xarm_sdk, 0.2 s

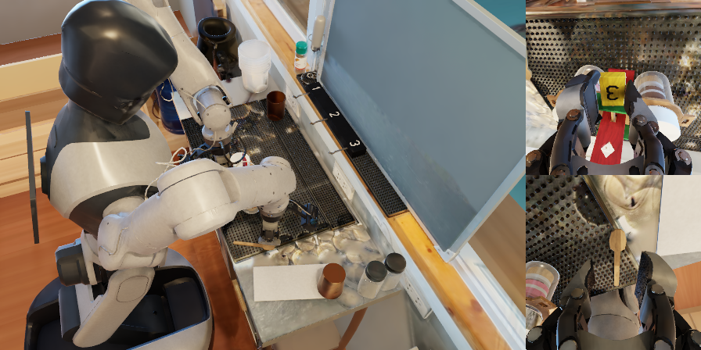R 333 -213 73, 0 0 -100, -46 -89 0, 45. L 270 -2 107, 0 -17 -99, 4 98 -17, 24. Camera 106 -749 1082, 22 58 -78, 93 -36 0
right.set_servo_cartesian([333.4, -212.8, 72.9, 179.9, 0.0, -27.2])
right.set_gripper_position(318)
left.set_servo_cartesian([269.6, -2.1, 106.9, -170.2, 0.2, 177.5])
left.set_gripper_position(168)

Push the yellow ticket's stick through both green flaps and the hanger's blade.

right.set_servo_cartesian([333.3, -212.8, 72.9, 179.9, 0.0, -27.2])
right.set_gripper_position(313)
left.set_servo_cartesian([270.3, -1.9, 106.8, -170.3, 0.2, 177.5])
left.set_gripper_position(0)
